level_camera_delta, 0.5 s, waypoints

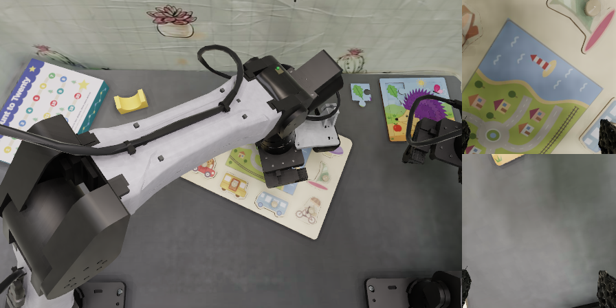R 346 519 138, -1 100 -1, 93 0 -37, 93. L 97 574 170, 21 98 -4, 17 -8 -98, 93. Camera 627, 1 96 29, 100 -1 0

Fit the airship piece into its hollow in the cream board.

R500500500500500500501 L292456476498457514501
